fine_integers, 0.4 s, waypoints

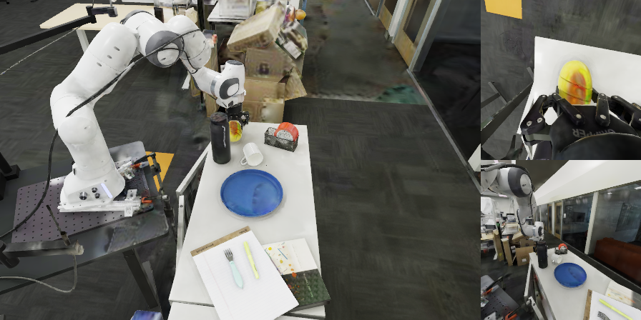R 598 201 16, -3 -1 -100, 94 -34 -2, 72. Camera 164 -906 928, 29 67 -68, 92 -39 0
59832,20089,1572,-25611,-18040,450,7178

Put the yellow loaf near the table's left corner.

60349,20452,206,-25966,-17672,29,3138
